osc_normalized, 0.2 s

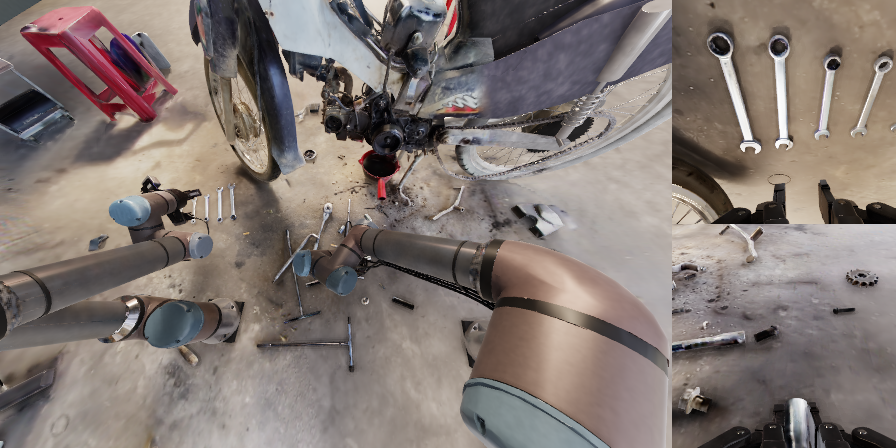R 267 -65 18, 26 -66 -70, -93 -37 1, 21. L 465 661 155, 66 24 -71, -34 94 0, 29. Camera 72 -2 782, 41 8 -91, 8 -100 -6

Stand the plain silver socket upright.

[0.001, 0.001, 0.133, 0.020, -0.051, -0.053, 1.00, 0.000, 0.000, 0.000, 0.000, 0.000, 0.000, 0.33]
